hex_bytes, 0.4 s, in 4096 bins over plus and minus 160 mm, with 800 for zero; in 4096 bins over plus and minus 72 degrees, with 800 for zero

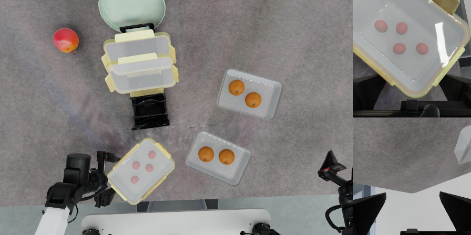R 460 679 -150, 24 68 69, -84 -21 50, 92. L -198 816 -220, 41 91 -5, -10 -1 -100, 92. Camera 856, 0 100 -4, 100 0 0

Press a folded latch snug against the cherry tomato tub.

80080080080080080000080080480B80080080000A
